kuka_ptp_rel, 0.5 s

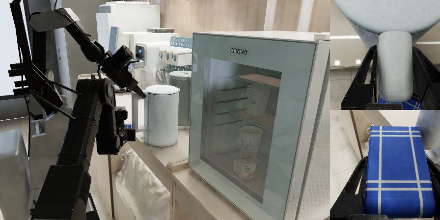R joints 61 152 -57 -77 3 0, 271 171 77, 44 85 -27, 89 -46 1, 52. L joints -27 102 -48 -5 17 -21, 360 195 212, 72 -1 -70, -1 -100 0, 32. Camera -4 -720 494, 43 84 -33, 89 -45 1

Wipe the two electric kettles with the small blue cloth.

R: PTP_REL {A1 0.00, A2 -16.94, A3 -1.13, A4 14.30, A5 0.59, A6 -0.14}
R: GRIP(10.8)
L: PTP_REL {A1 0.00, A2 0.11, A3 -0.08, A4 0.00, A5 -0.02, A6 0.02}
L: GRIP(0.0)
